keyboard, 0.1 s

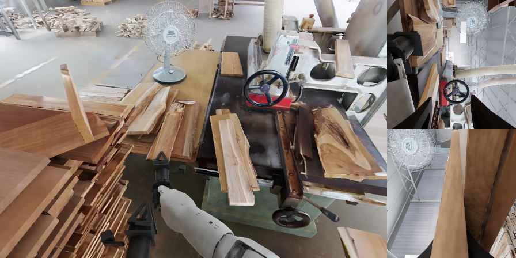R -148 703 585, -11 -5 99, -3 100 5, 20. L -140 566 268, 1 1 100, 0 -100 1, 41. Base. Head -16 42. Camera 725, 0 67 74, 100 0 0

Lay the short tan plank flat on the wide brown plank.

R> a1 z32
